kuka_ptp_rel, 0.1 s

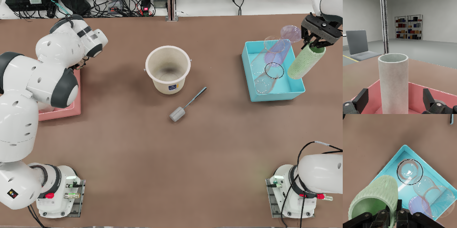R joints -5 -12 2 -123 3 109 -138, 488 -533 345, -3 2 -100, 71 71 0, 9. L joints -39 47 29 -97 27 76 -143, 448 607 170, -60 78 -18, 80 60 -1, 86. Camera -62 -14 1057, 35 2 -94, 0 -100 -2

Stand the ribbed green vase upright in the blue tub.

R: PTP_REL {A1 -0.05, A2 -0.03, A3 -0.10, A4 -0.29, A5 -0.19, A6 0.24, A7 -0.29}
R: GRIP(0.2)
L: PTP_REL {A1 0.17, A2 0.08, A3 0.09, A4 -0.11, A5 -0.05, A6 0.20, A7 -0.15}
